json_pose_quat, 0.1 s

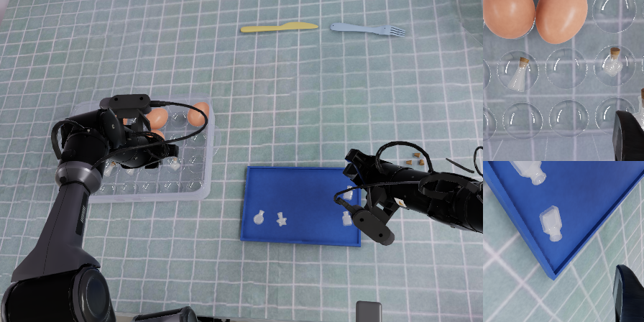R 270 -6 85, 45 57 -69, 32 62 72, 13. L 299 355 112, 23 0 -97, -3 -100 -1, 19. Camera -30 7 863, 38 21 -90, 6 -98 -21
{"right": {"position": [0.270, -0.006, 0.085], "rotation": [0.154, 0.245, 0.887, 0.361], "gripper": 0.013}, "left": {"position": [0.299, 0.355, 0.112], "rotation": [0.003, -0.993, 0.013, -0.116], "gripper": 0.019}}

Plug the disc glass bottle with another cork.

{"right": {"position": [0.285, -0.026, 0.084], "rotation": [0.145, 0.339, 0.875, 0.314]}, "left": {"position": [0.285, 0.373, 0.099], "rotation": [-0.001, -0.999, 0.002, -0.051], "gripper": 0.013}}
